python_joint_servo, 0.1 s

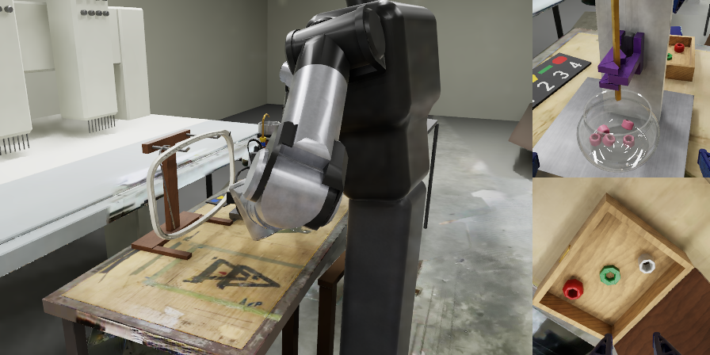R joints -86 -77 95 -130 114 -64 27, 316 -235 93, 12 -3 -99, 58 81 5, 25. L joints 8 50 -39 -118 -44 -14 26, 254 23 92, 47 -86 -21, -88 -48 0, 95. Camera -344 993 497, 49 -82 -30, -86 -52 0
right.servo_j([-1.497, -1.338, 1.661, -2.265, 1.991, -1.124, 0.477])
right.gripper.move(0.025)
left.servo_j([0.141, 0.872, -0.685, -2.052, -0.773, -0.247, 0.450])
left.gripper.move(0.095)

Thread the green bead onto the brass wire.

right.servo_j([-1.474, -1.313, 1.689, -2.266, 2.059, -1.137, 0.484])
right.gripper.move(0.024)
left.gripper.move(0.096)
